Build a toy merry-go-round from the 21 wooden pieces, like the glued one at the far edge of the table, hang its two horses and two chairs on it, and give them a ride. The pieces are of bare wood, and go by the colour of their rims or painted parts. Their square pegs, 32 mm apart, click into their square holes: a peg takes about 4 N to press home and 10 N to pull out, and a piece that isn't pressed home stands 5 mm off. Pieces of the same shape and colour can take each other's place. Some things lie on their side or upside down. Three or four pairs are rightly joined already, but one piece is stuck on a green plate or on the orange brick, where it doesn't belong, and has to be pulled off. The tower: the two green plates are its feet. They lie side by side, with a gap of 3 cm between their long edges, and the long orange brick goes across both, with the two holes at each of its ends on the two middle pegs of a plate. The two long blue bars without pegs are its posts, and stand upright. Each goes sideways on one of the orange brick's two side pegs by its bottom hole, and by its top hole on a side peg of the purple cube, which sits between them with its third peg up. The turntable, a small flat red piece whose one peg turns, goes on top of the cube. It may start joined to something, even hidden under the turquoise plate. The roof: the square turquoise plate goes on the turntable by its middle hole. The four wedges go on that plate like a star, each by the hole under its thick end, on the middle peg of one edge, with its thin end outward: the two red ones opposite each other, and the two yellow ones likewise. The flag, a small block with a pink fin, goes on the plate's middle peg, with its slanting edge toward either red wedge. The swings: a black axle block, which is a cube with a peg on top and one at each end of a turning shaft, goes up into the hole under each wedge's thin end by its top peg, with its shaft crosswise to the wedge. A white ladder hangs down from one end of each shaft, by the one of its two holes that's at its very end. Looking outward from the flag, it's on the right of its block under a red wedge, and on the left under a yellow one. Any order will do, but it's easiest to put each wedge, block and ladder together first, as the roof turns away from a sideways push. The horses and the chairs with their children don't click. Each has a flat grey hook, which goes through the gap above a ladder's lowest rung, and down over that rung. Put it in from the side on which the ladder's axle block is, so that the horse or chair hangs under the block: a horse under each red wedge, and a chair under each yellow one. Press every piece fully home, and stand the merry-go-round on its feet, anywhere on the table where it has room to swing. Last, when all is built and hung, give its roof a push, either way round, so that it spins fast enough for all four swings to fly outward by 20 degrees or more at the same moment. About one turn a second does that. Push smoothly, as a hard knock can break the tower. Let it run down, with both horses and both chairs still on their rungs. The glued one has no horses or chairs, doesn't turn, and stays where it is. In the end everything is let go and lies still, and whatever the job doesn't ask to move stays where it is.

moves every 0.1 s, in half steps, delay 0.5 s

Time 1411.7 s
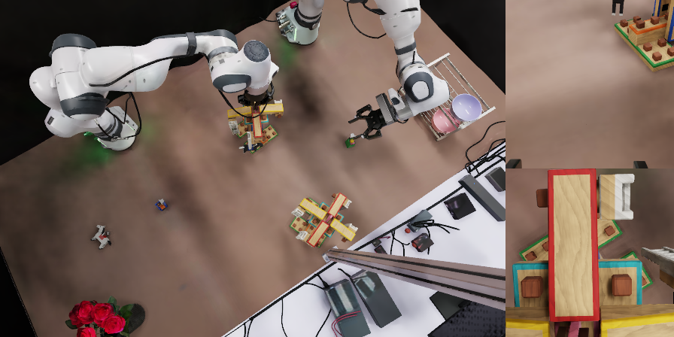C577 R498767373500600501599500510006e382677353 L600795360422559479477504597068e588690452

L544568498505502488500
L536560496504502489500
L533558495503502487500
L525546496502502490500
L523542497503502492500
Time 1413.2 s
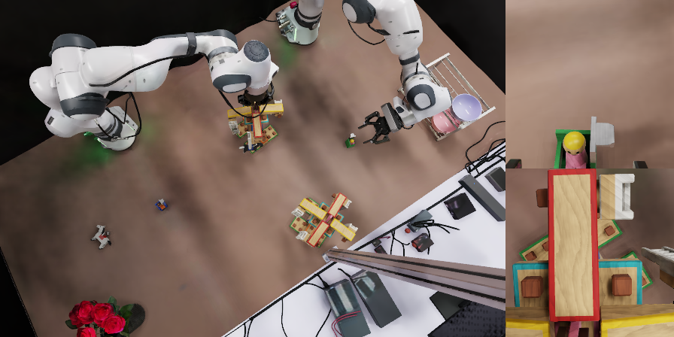C577 R498767373500600501599500510006e382677353 L618817362429568481474500596068e596702445

L515522499502502495500
L513520500502502495500
L513518498
L508512498
L505506497
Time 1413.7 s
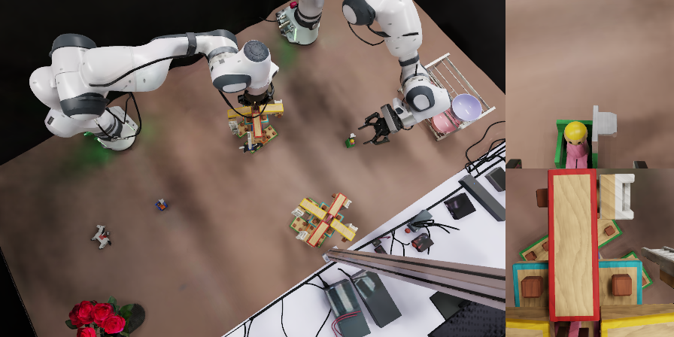C577 R498767373500600501599500510006e382677353 L619819362430569481474500596068e596704444

hold
hold
hold
L498498501
L496498502
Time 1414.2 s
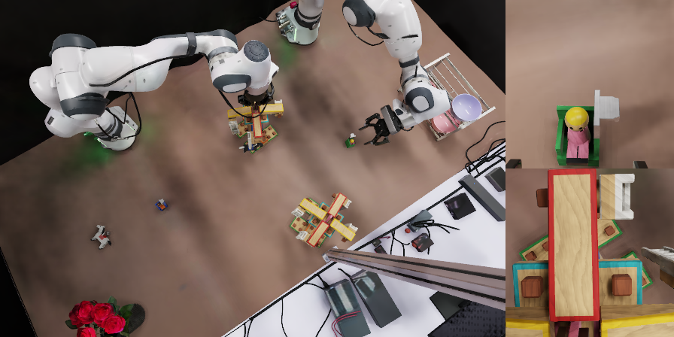C577 R498767373500600501599500510006e382677353 L620822362432571482475500597068e597705444

L496498502
L496498502
L496498502
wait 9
L490508498
L482516491
L471528487
L468536485
L475534486
L479536486
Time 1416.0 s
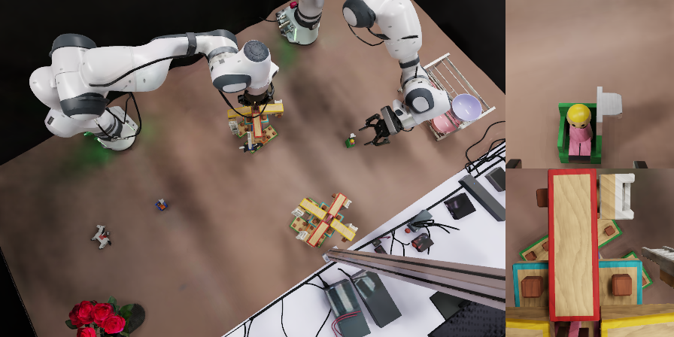C577 R498767373500600501599500510006e382677353 L620822361432571482475500597068e597705444

L483534484
L485532483
L489526483
L491524482
L491522482
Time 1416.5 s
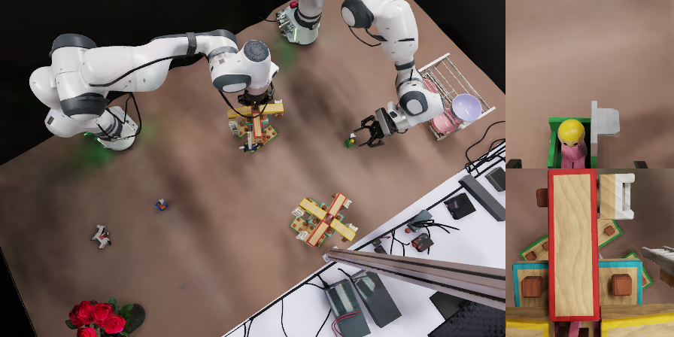C577 R498767373500600501599500510006e382677353 L615826361431571484476499597068e596706443

L491522482
L491522482
L491522482
L494520483
L496518482
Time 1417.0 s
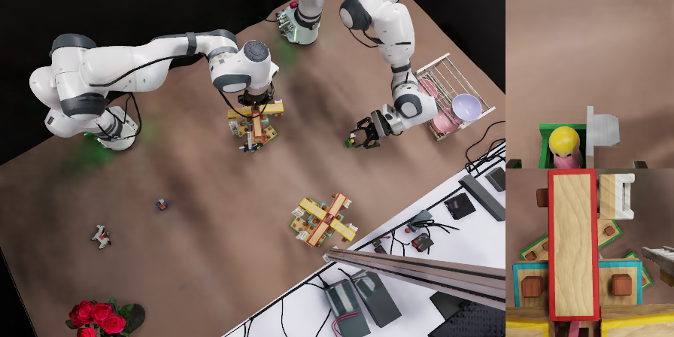C577 R498767373500600501599500510006e382677353 L612829361431571485476498597068e595707442

L498516483
L501514484
L501512484
L501512484
L503510487
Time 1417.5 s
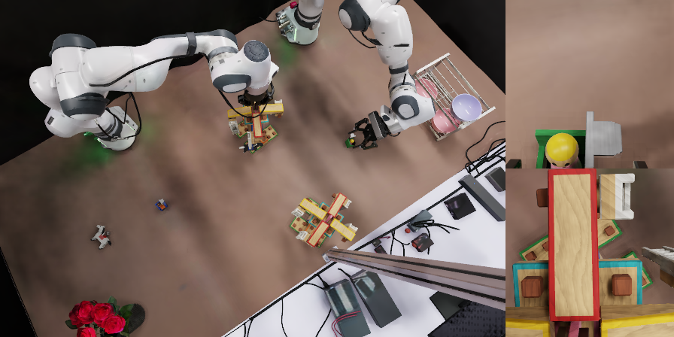C577 R498767373500600501599500510006e382677353 L610831360431571485476498597068e594707441

L503510492
L504506496
L505502497
L506498499
L505496497
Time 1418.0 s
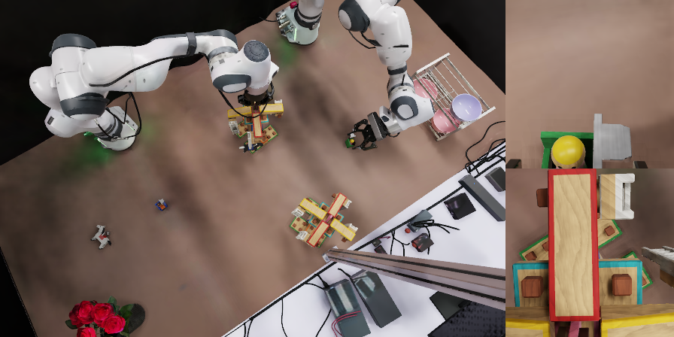C577 R498767373500600501599500510006e382677353 L610831359431571483475498597068e594708441

L504496498
hold
hold
L497500504
L497500504
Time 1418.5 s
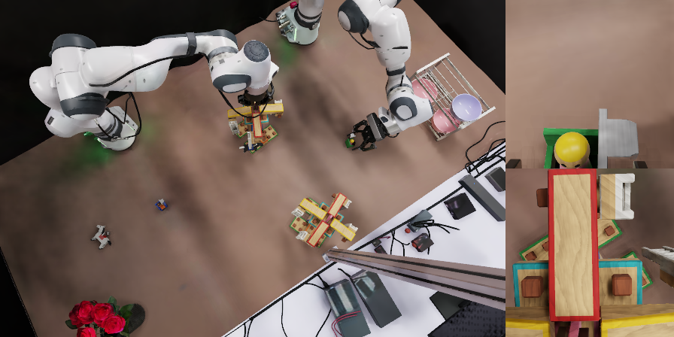C577 R498767373500600501599500510006e382677353 L610833358432571482474500597068e594709440

hold
hold
hold
hold
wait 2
L500500500500500500460
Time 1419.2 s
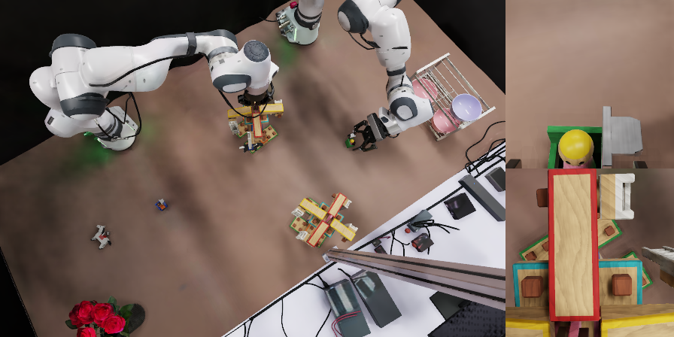C577 R498767373500600501599500510006e382677353 L610833358432571482474500597068e594709440

L500500500500500500460
L500500500500500500460
L500500500500500500460
L500500500500500500466
L500500500500500500466
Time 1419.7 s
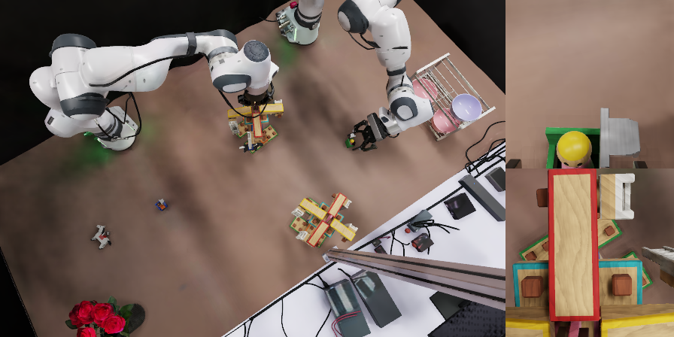C577 R498767374500600501599500510006e382677353 L610833358432571482475500597067e594709440

L500500500500500500466
hold
hold
hold
hold
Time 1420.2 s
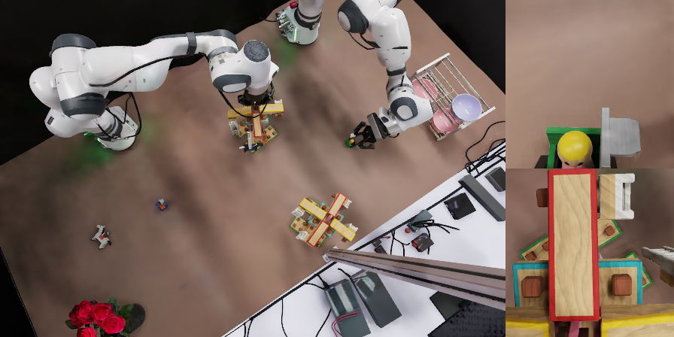C577 R498767374500600501599500510006e382677353 L610833358432571482475500597034e594709440

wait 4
L500480500
L500462500
L500444500503500496490
L499428503504500491490
L497420508510498479490
L495418516514498470490
L491412522518496460490
L490408525519494453490
L487402529520492445490
L487400533519492444490
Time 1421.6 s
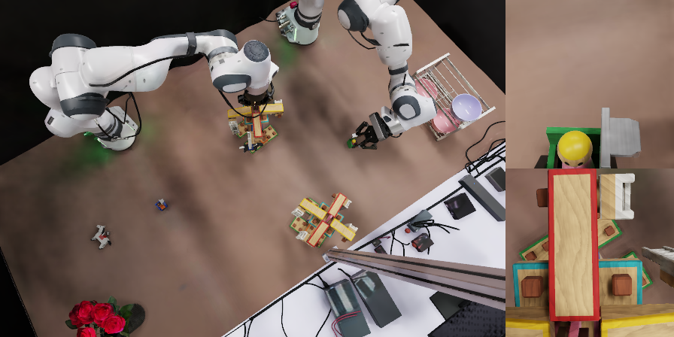C577 R498767374500600501599500510006e382677353 L611827356433572482475501597034e592706441

L485398537519492444490
L484400539517492445490
L475410548515492445490
L468420556515492445490
L452448569513492446490
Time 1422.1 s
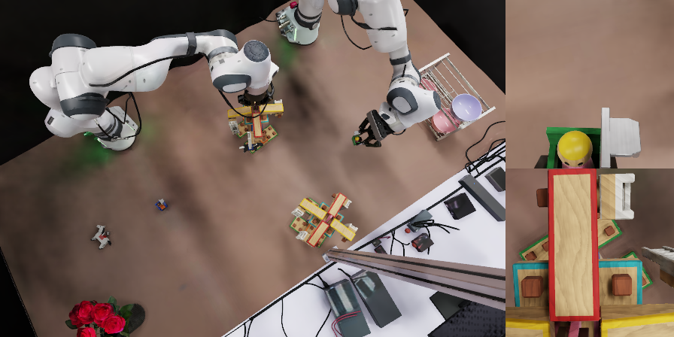C577 R498767374500600501599500510006e382677353 L611812356453587489474498597034e580693446

L441470574513492446490
L438508573512494447490
L442534567512496447490e467472546
L457560553510496448490e465494511
L472576538510498448490
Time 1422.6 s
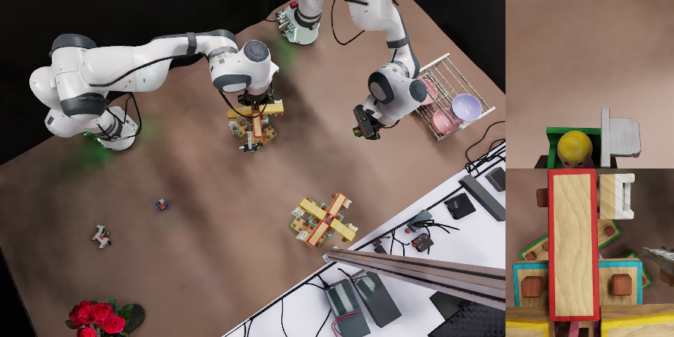C577 R498767373500600501599500510006e382677353 L608796360487599501470495595034e566680457

L484584521510498448490
L493592508512500447490
L498596496513500445490
L504598491513500445490
L508586485513500446490
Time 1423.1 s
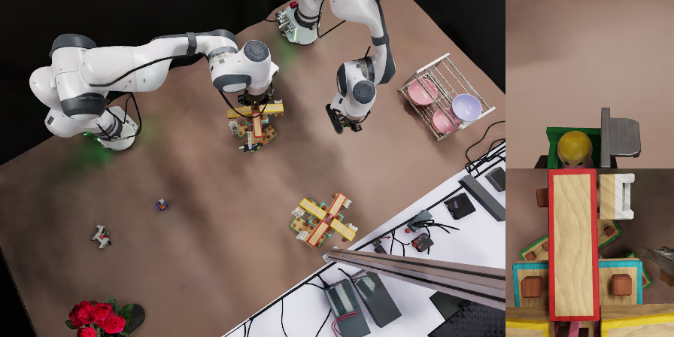C577 R498767373500600501599500510006e382677353 L599797371518598512465495593034e558674464

L512572483513500449490
L513544480508502462490
L514532479504502473490e470556463
L513524482502502481490e485538474
L512518487500502487490
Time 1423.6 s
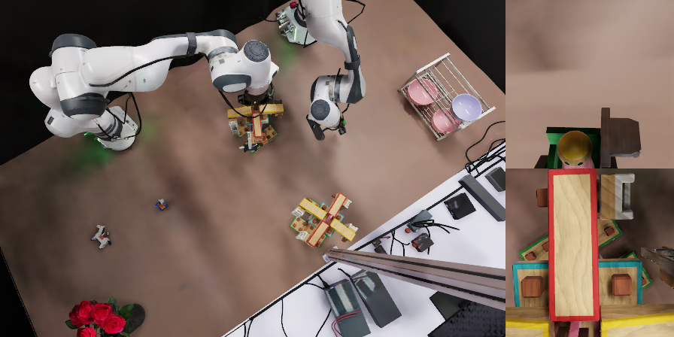C577 R498767373500600501599500510006e382677353 L595815377548584523461497592034e545684454

L506512490500502491490
L503514492499502494490
L501516493
L499518494
L499518494
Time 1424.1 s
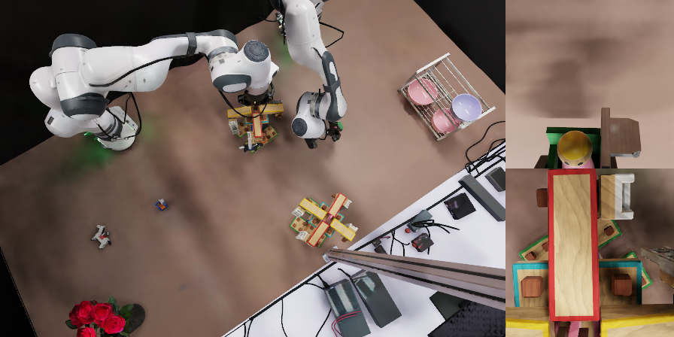C577 R498767373500600501599500510006e382677353 L596826376563572528460499592034e536697445

L499520494
L498520492
L500518491
L499518489
L499514489
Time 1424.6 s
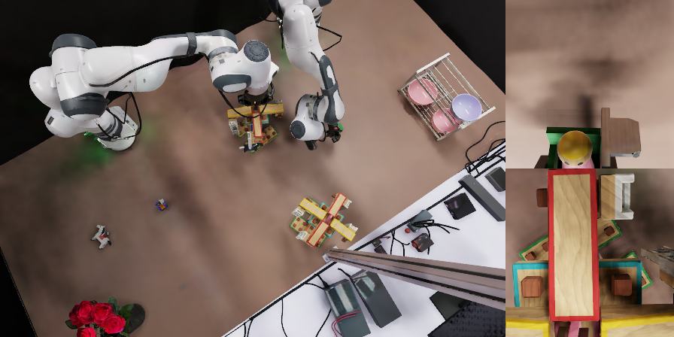C577 R498767373500600501599500510006e382677353 L597828376565571529460500591034e535700443

L497512490
L497510490
L497508490
L497508490
L497508490
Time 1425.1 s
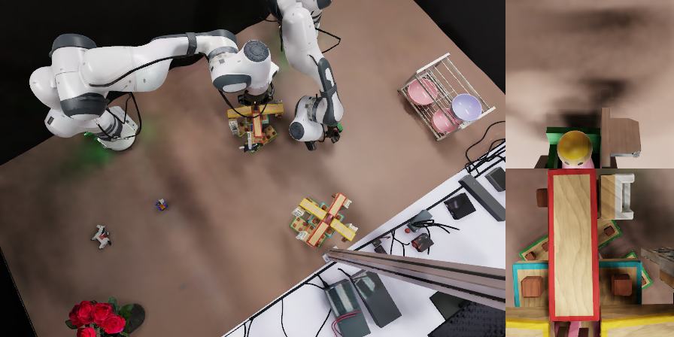C577 R498767373500600501599500510006e382677353 L597830376565570529459500591034e534702442

L498508492
L499506494
L500502496
hold
hold
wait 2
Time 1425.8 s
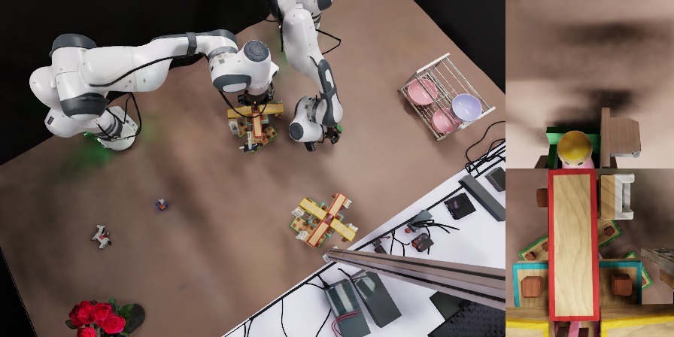C577 R498767374500600501599500510006e382677353 L597832375566570528460500592034e535702442

L499498503500500500517
L499498503500500500517
L499498503500500500517
L499498503500500500510
hold
hold
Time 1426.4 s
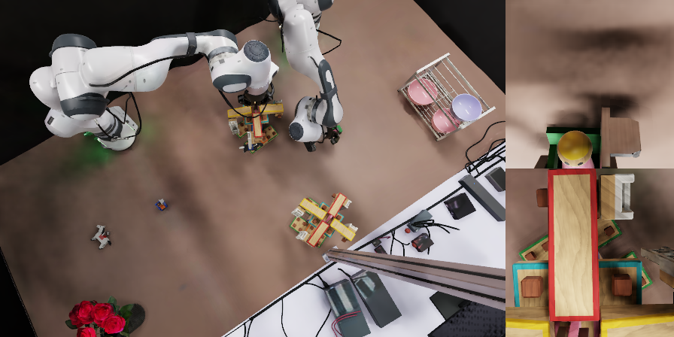C577 R498767374500600501599500510006e382677353 L597832375566570528461501592034e535702441

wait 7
L487486497
L476472492
L463460489
L458450487
L461452488500498504500
L468458489499498507500
L477466494497496513500
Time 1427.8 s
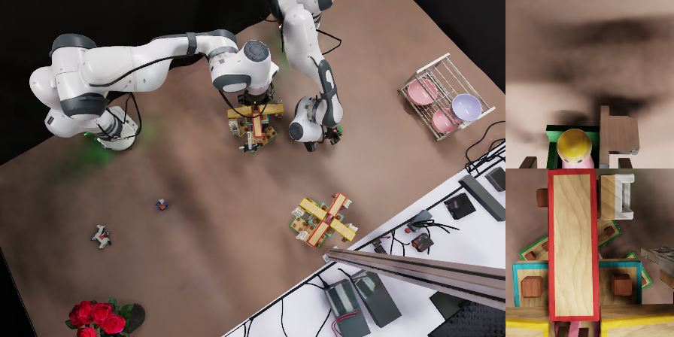C577 R498767374500600501599500510006e382677353 L597832374566570527461501592051e535702442

L484470499497496517500
L490472507496496524500
L495472512495496530500
L500474513495498534517
L506474517493498535517
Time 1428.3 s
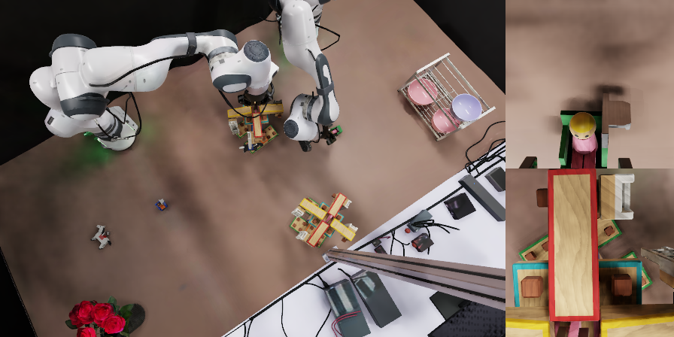C577 R498767374500600501599500510006e382677353 L591825371565572525462503592051e534698445

L506480517496500531516
L504488516496500529500
L497496513499500521500
L491504509499500516500
L487508504502502513500
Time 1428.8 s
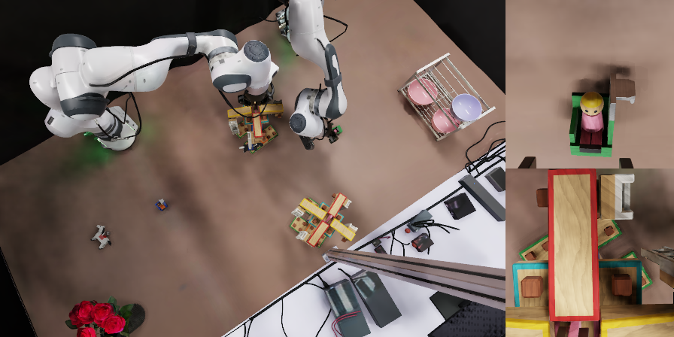C577 R498767374500600501599500510006e382677353 L590819370558579521460504592059e539691449

L486510503503502510500
L488510499503502510500
L491508500503500510500
L495506498502500508500
L499504498
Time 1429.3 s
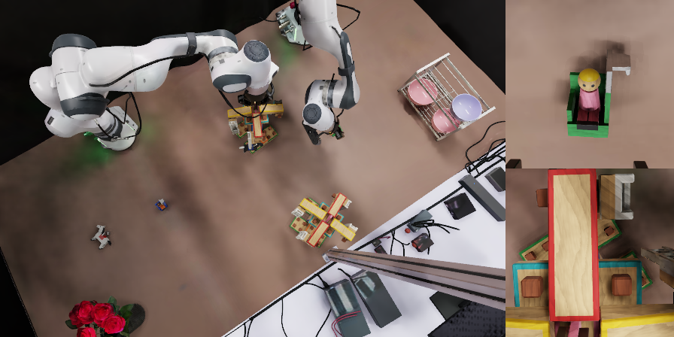C577 R498767373500600501599500510006e382677353 L593815372550584519459504591068e545685453

L500502496
L500500496
L498498496
L498498496
L498498496
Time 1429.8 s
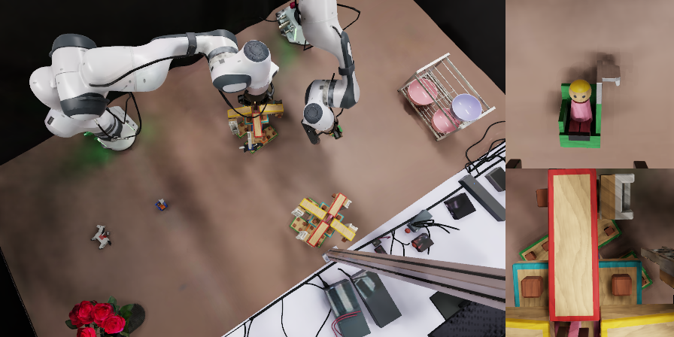C577 R498767373500600501599500510006e382677353 L591816373547586520460501592068e545685453

hold
hold
hold
hold
L506516504
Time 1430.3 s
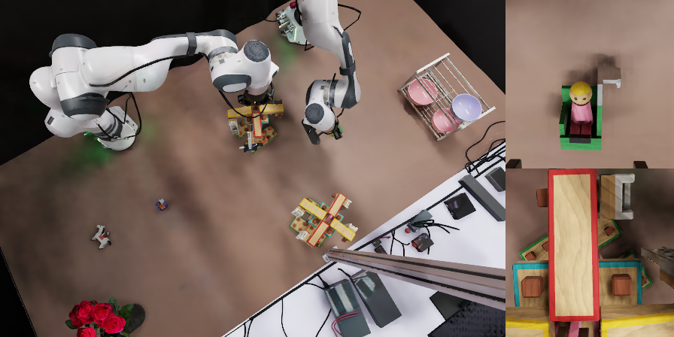C577 R498767373500600501599500510006e382677353 L591817372546587519460501592068e545685453

L511530504
L520550508
L525564510
L523560506
L523556506
L519550506
L518544504
L513534504
L512530505
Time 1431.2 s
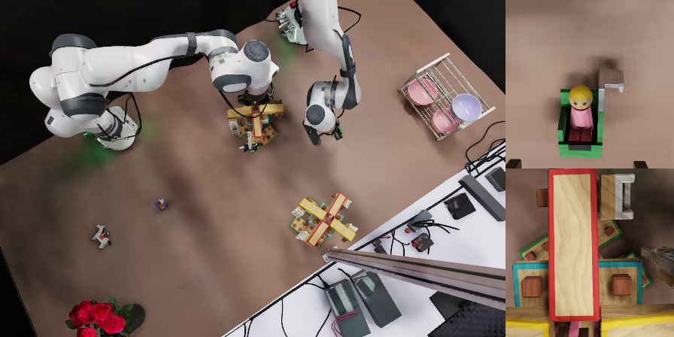C577 R498767373500600501599500510006e382677353 L593820373546587520459500591068e546686451

L512528505
L512528505
L509526504
L509526504
L509526504
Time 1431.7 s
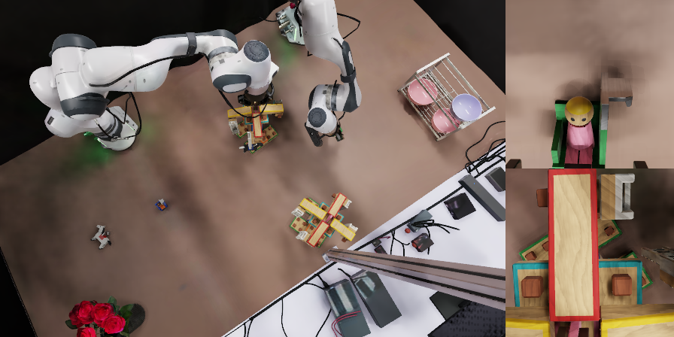C577 R498767373500600501599500510006e382677353 L596827374546586520459500591068e545690448

L507526505
L507524505
L504520504
L504518503
L504516503
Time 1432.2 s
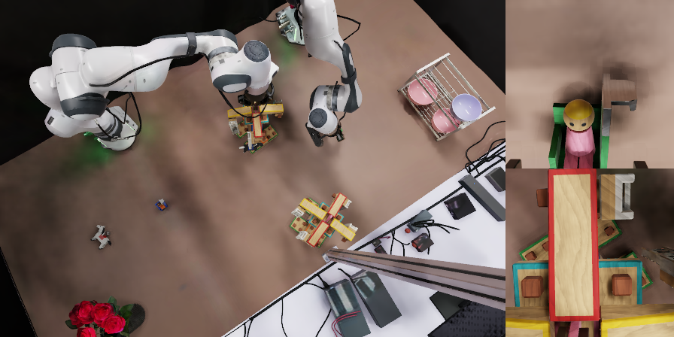C577 R498767373500600501599500510006e382677353 L597829375546586520459500591068e546691447

L504514503
L504512503
L504508503
L501504502
hold
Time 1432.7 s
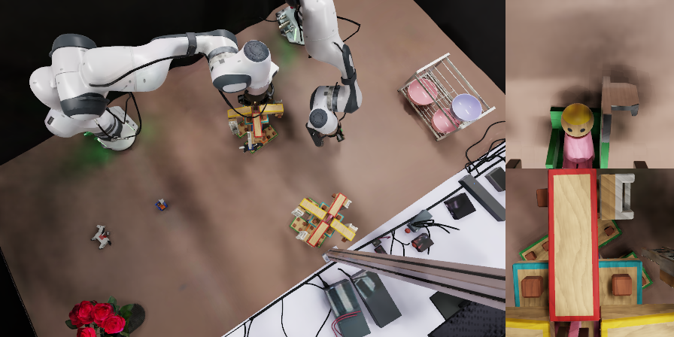C577 R498767373500600501599500510006e382677353 L598831375546586520459500591068e546692446

hold
hold
hold
L500498500500500500460
L500498500500500500460
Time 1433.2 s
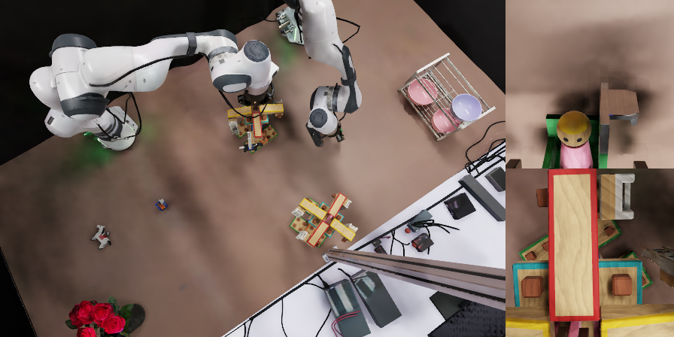C577 R498767373500600501599500510006e382677353 L598833375546586520460501592068e546693445

L500498500500500500460
L500498500500500500460
L500498500500500500466
L500498500500500500466
L500498500500500500466
hold
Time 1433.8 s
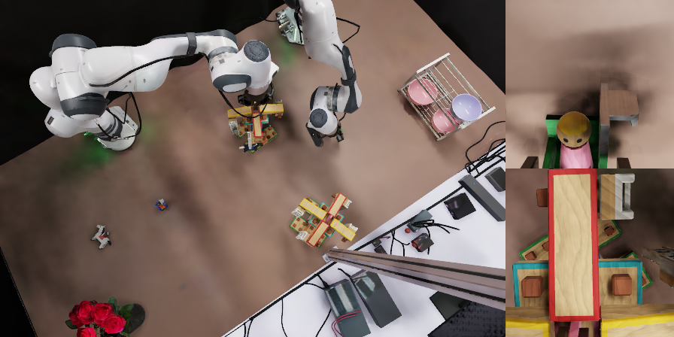C577 R498767373500600501599500510006e382677353 L598833375546587520460501592049e546693445

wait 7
L500480500
L500462500
L497444499499500503490
L495432503499500507490
L479432508497502517490
L466438513496502527490
L447452515493504535490
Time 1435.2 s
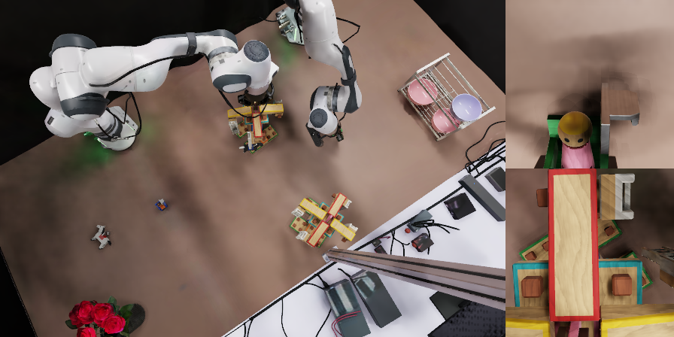C577 R498767373500600501599500510006e382677353 L598832375546587519460501592035e546692446

L435466513492504542490
L419480509489506546490
L414488503487506549490
L411494502487508549490
L411496500487508549490
